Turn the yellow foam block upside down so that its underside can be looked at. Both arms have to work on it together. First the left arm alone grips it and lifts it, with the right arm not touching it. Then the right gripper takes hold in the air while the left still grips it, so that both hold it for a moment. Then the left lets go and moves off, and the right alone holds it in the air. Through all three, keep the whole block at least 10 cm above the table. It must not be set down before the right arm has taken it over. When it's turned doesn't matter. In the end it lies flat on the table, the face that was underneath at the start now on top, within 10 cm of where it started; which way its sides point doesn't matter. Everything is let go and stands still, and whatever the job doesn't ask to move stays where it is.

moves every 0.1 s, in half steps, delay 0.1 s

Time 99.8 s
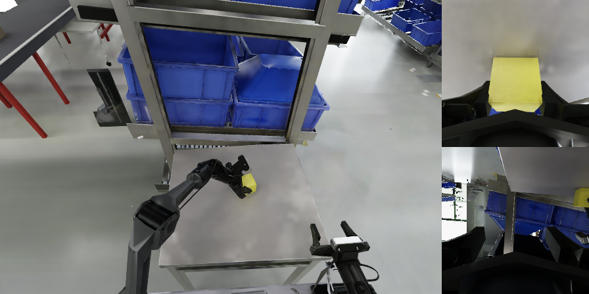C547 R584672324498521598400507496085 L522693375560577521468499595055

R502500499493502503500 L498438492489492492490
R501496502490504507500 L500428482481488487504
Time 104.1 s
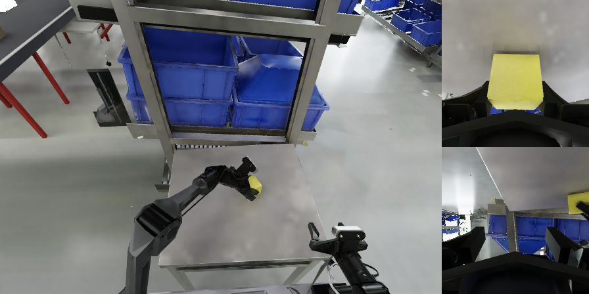C547 R582673324496542591400492499085 L528689371558577526453506588055

R489504496485500511500 L500420482477480480490
R483504497483500515500 L503424479469476477490
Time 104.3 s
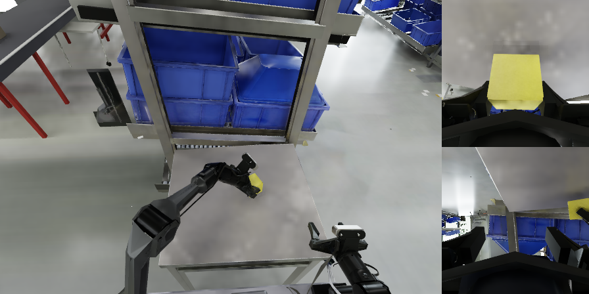C547 R582673324496544590400491500085 L528685370559576526451509586055

R479502497481498516500 L505428478465474472490
R475500498482496517500 L507436477462474471490
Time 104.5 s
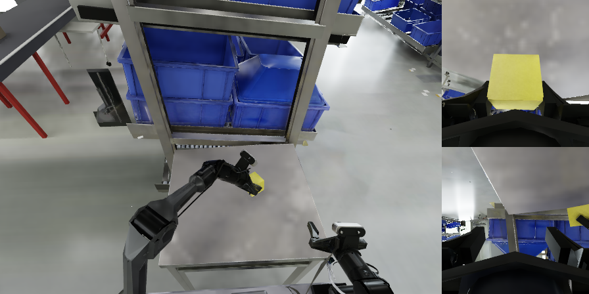C547 R581673324494547588401488500085 L529680368562575524446519582055

R471498498480496518500 L509440476462474471490
R469496499481494520500 L510444478460476472490
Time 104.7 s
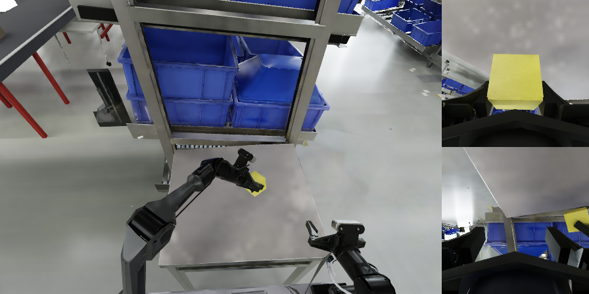C547 R579672325491550586401484500085 L530676366565573521441531575055

R467494500482494522500 L511444477460476472490
R464492499483492521500 L511446477460478472490
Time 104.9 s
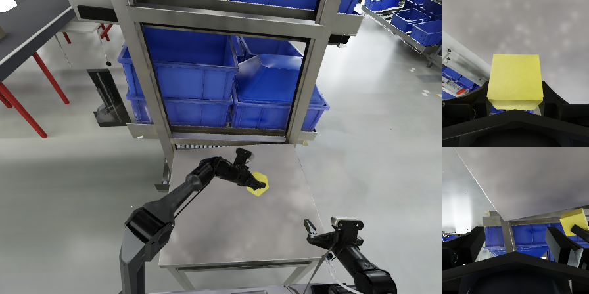C547 R577671325488553584402479499085 L531673364568571518439542567055

R462490500483492521500 L511446477460478472490
R461486501486488522500 L511448477459478473490
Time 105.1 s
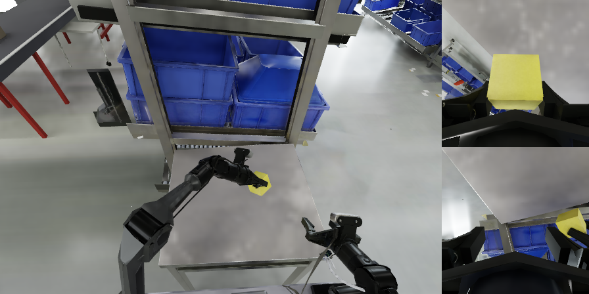C547 R575669326484555582403474499085 L533670363571568516437552558055

R459484502486488522500 L511450475457478474490
R458480504489486523500 L511452475456480472490
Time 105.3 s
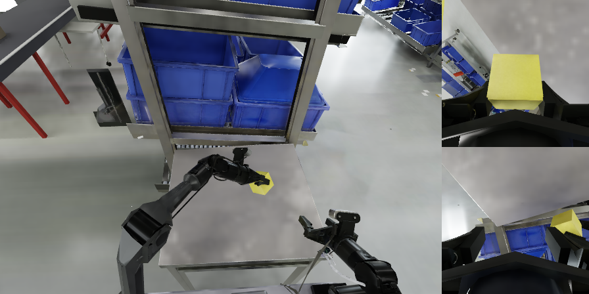C547 R571667327479557579405468497085 L534666361575564514437563546055

R456478505489484523500 L511452475454482473490
R453474504491482524500 L511454475454482473490
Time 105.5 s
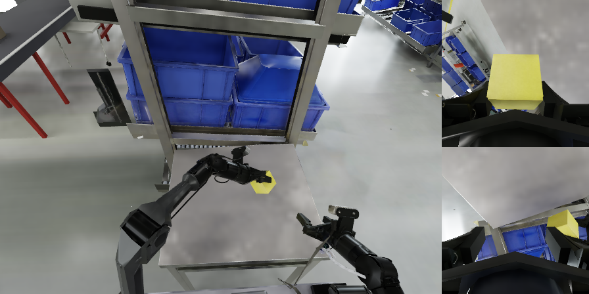C547 R570666328476558578406465497085 L535664360578562513439569538055

R449470504492482526500 L511456475452482474504
R446466503495482527500 L511454475452484474490
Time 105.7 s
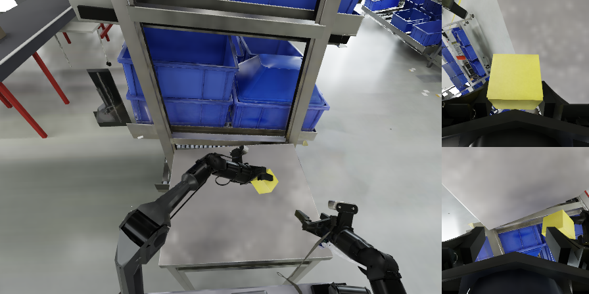C547 R567662330470557576409460494085 L537660359581557510442578523055

R444464504496482529500 L510454473452486474493
R445460506496480529500 L508456474452486474493
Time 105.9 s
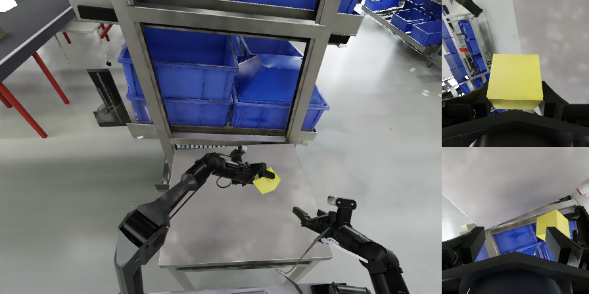C547 R565660331465556575411456491085 L538657358584553509446583511055

R445458506496480530500 L508456474451486475493
R445454506499480531500 L507454477451488475490
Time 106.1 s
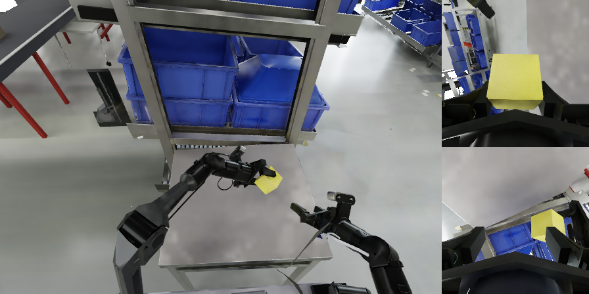C547 R563657333462554575413453489085 L539655357586551508449586502055

R444450504501478530500 L507454477451488475490
R446446503503478530500 L507452477450490473490
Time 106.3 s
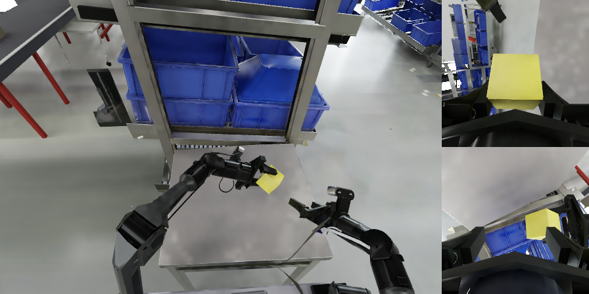C547 R561653335456551574416447486085 L540652356589546507456588486055

R445442501505478531500 L507452477450490473490
R447440500506478532500 L505452478450492473490
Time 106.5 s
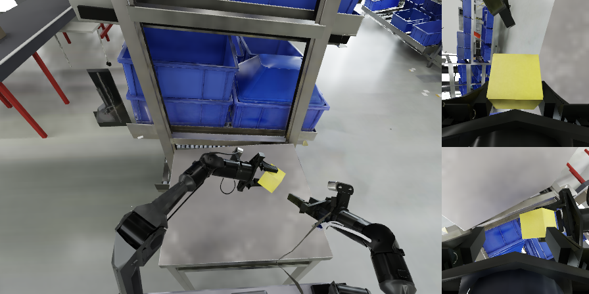C547 R559651337453549573418445484085 L541650356590542506460589477055

R447438500508476532500 L505452478448492474504
R450434501508476532500 L503450479448494474500
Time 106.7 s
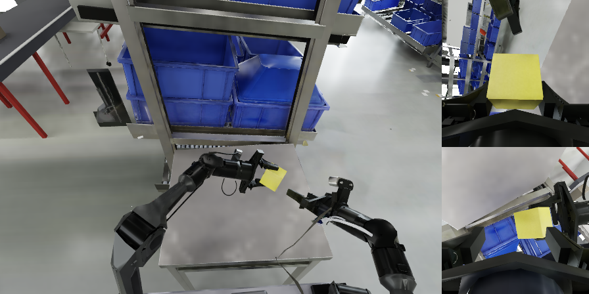C547 R558647339449545573421442481085 L541647356592538506467587465055

R449432500511476533500 L503450479448494474490
R453432498513476532500 L501448479447496472490
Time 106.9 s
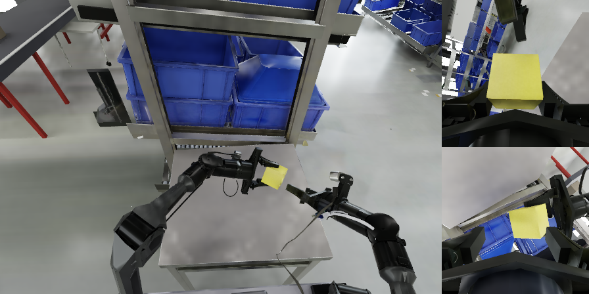C547 R557643341446542573424439478085 L542645355594533505473584453055

R454432495512476530500 L501448479447498472490
R456432492514476529500 L500448480449498471490
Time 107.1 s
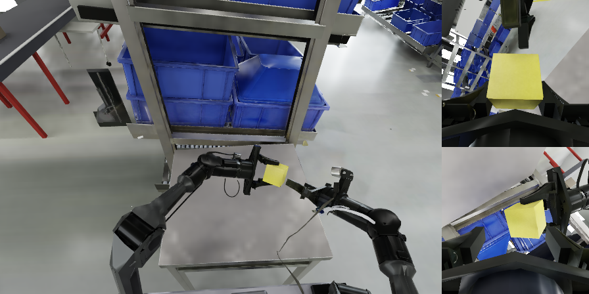C547 R556640343443537573427436475085 L542642355596529505479579442055

R457434487514476529500 L500448480449498471490
R457438483513476527500 L498448481449500471504
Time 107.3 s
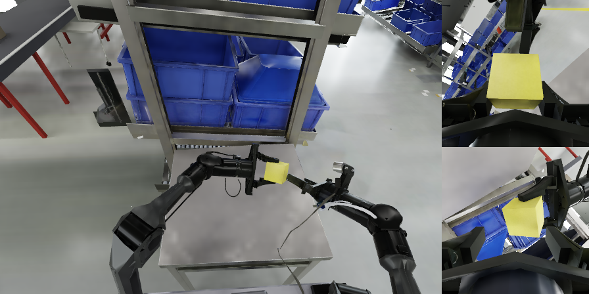C547 R556637346441534573429434473085 L543640356597524505486572432055

R458438482512476525500 L497446484446500470500
R459440479514478525500 L495448485452502472490
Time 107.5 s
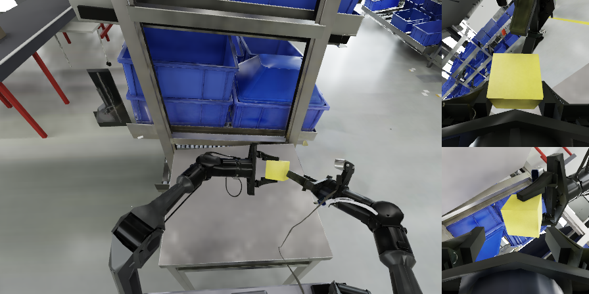C547 R555634347439530573432433471085 L543637356598518506493562422055

R461444478513478523500 L495450485457502474490
R461452474510478522500 L494460483470506479490
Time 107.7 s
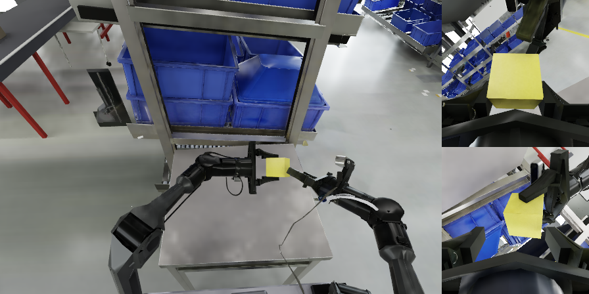C547 R555633349438528573434432470085 L543635356599514507498553415055

R461456469509480520500 L494468483482508484490
R460462466508480518500 L494474483490508487504
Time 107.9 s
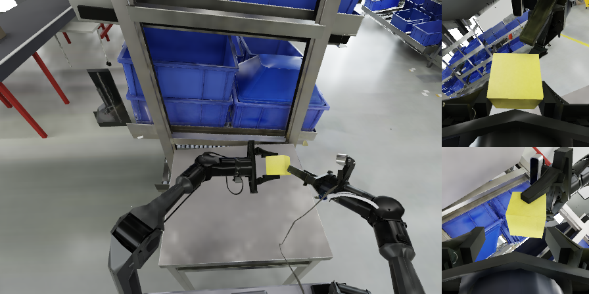C547 R555632349437527573434431469085 L543634356599512507500550413055

R460464466508480518500 L495476480490508489500
R462464465508480516500 L495476480492510488490
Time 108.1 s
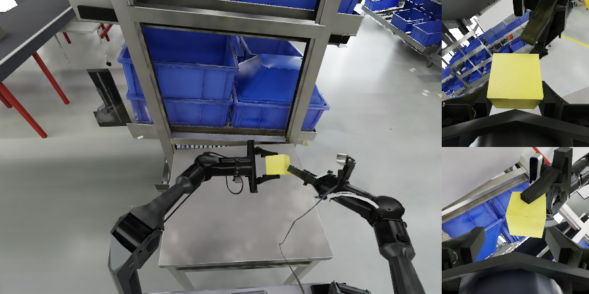C547 R555632349437527573434431469085 L543634356599512507500549413055

R462464465506480517500 L495476480492510488490
R464468466505482515500 L496478482493508490490
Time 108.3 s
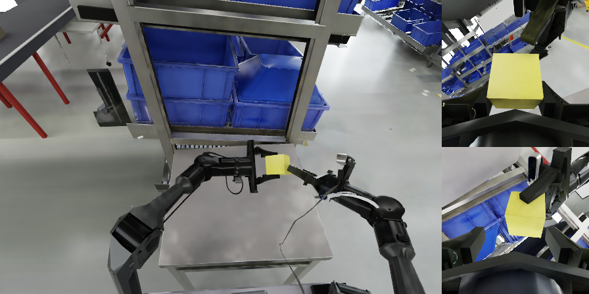C547 R555631349436526572436431468085 L542633356599510506501548412055

R471474471504484514500 L498486486497506493490
R480482481502488510500 L500492491
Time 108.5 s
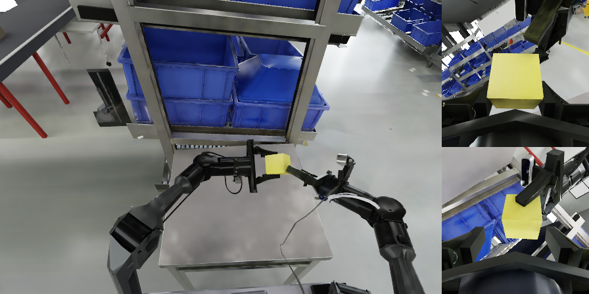C547 R553629347433523570439429465085 L542631355600508505500547412055

R488492488501492506500 L500498496499504498504
R493500494
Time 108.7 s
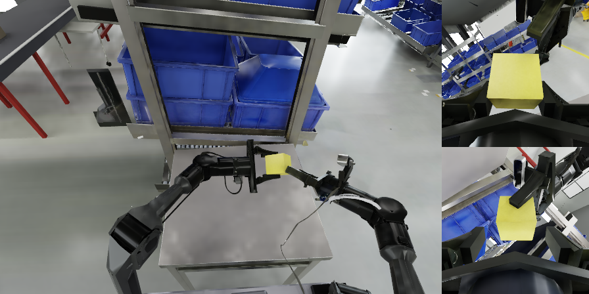C547 R551627346430520568442428462085 L542630354600507504500546411055

L500502500500500500490
hold
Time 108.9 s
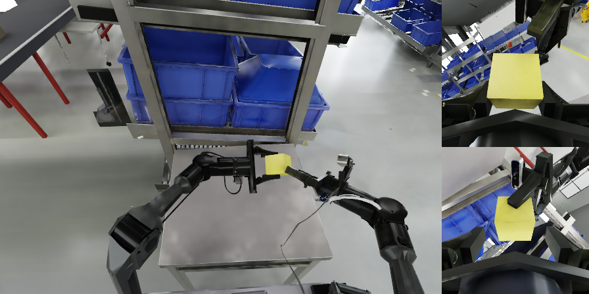C547 R551627345429520568443428461085 L542630354600506503500546411055

L501504502
L501502502499500503504
